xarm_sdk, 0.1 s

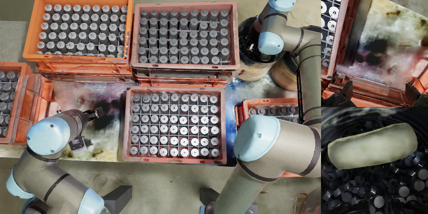R 766 -357 87, 0 0 -100, -92 40 0, 25. L 404 296 264, 33 12 -94, -33 94 0, 88. Camera 268 11 1013, 22 3 -97, 2 -100 -2
right.set_servo_cartesian([766.4, -356.5, 87.1, 179.8, 0.0, -113.7])
right.set_gripper_position(247)
left.set_servo_cartesian([403.8, 295.9, 263.6, 179.9, 20.2, -160.8])
left.set_gripper_position(850)

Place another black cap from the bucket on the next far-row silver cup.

right.set_servo_cartesian([767.6, -353.4, 87.2, 179.9, 0.0, -113.6])
right.set_gripper_position(243)
left.set_servo_cartesian([403.9, 296.0, 263.7, 179.9, 20.2, -160.8])
left.set_gripper_position(845)
